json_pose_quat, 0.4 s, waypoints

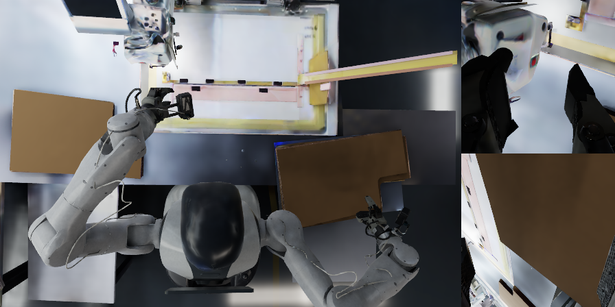R 72 -592 176, 66 18 -73, -73 -7 -68, 86. L 438 137 425, 55 -25 -80, -84 -10 -54, 32. Camera 268 -19 1421, 0 -4 -100, 1 -100 4
{"right": {"position": [0.072, -0.592, 0.176], "rotation": [0.308, -0.702, 0.608, -0.204], "gripper": 0.086}, "left": {"position": [0.438, 0.137, 0.425], "rotation": [0.106, -0.681, 0.661, -0.298], "gripper": 0.032}}

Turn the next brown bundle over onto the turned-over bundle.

{"right": {"position": [0.212, -0.559, 0.221], "rotation": [0.199, -0.731, 0.644, -0.104], "gripper": 0.120}, "left": {"position": [0.438, 0.137, 0.424]}}
